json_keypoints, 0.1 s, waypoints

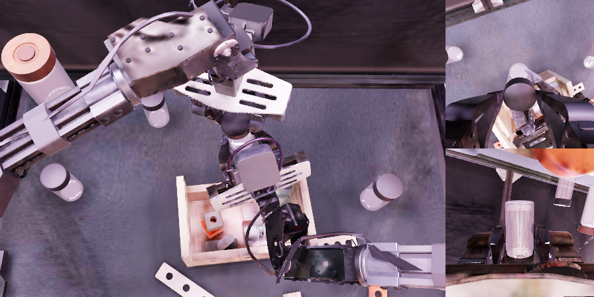R 256 -19 150, 93 30 -21, -34 93 -15, 36. L 253 -12 195, 8 -13 -99, -32 -94 10, 43. Camera -6 5 752, 36 0 -93, 0 -100 0
{"right": {"points": [144.0, -55.1, 174.5, 265.0, -44.5, 154.0, 246.2, 7.3, 145.7]}, "left": {"points": [243.6, 3.5, 313.5, 243.4, -42.2, 198.1, 263.6, 17.3, 191.8]}}

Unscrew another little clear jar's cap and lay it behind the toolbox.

{"right": {"points": [143.8, -54.7, 175.3, 258.9, -28.5, 151.6, 252.3, -9.8, 148.7]}, "left": {"points": [244.1, 2.3, 313.1, 254.0, -23.3, 195.8, 254.6, -3.5, 193.2]}}
